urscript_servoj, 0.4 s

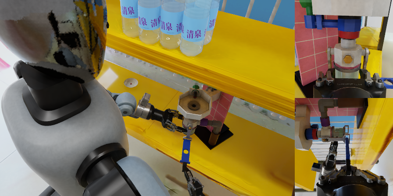R joints -49 33 -33 82 109 -25 -54, 328 -97 69, 32 95 1, -1 1 -100, 10. L joints 60 -49 2 -105 -30 6 13, 463 30 108, 64 -72 -29, -75 -66 1, 60. Camera -61 -361 924, 42 56 -71, 80 -60 0
servoj([-0.8470, 0.5772, -0.5833, 1.4386, 1.9064, -0.4342, -0.9408]) # right
rq_move(230) # right
servoj([1.0446, -0.8467, 0.0314, -1.8385, -0.5163, 0.1002, 0.2277]) # left
rq_move(108) # left

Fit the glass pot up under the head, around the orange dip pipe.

servoj([-0.7894, 0.6002, -0.6227, 1.4321, 1.9363, -0.4344, -0.9065]) # right
rq_move(255) # right
rq_move(134) # left
